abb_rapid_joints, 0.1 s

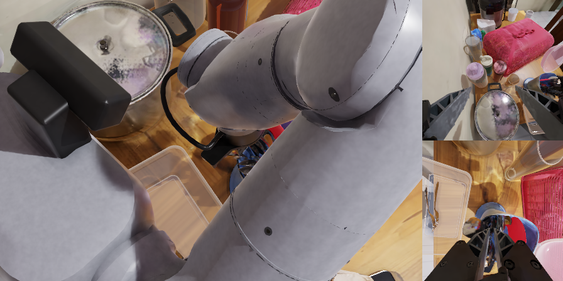R joints 51 -86 -49 -129 114 34 -7, 285 -21 183, 23 0 -97, 97 1 23, 5. L joints 62 49 -73 -124 -130 47 -8, 353 293 419, 54 -17 -82, -27 -96 2, 83. Camera -38 -258 971, 33 32 -89, 70 -72 0
T_ROB_R: MoveAbsJ [50.6,-86.0,-48.8,-128.6,114.4,33.7,-7.0], vmax, fine, tool0;
T_ROB_R: g_MoveTo 5.4;
T_ROB_L: MoveAbsJ [62.3,49.3,-73.0,-124.2,-130.3,46.6,-7.9], vmax, fine, tool0;
T_ROB_L: g_MoveTo 82.6;

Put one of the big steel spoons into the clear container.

T_ROB_R: g_MoveTo 0.0;
